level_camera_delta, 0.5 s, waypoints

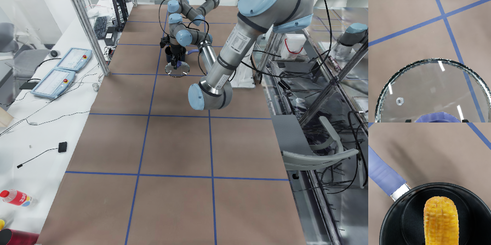R -72 885 1350, 0 100 0, -69 0 -72, 34. L -48 830 1057, 0 100 0, 38 0 93, 63. Camera 1000, 0 82 57, 100 0 0

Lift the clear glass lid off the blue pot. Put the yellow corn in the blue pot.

R500540500500500500466 L499501499499499500459
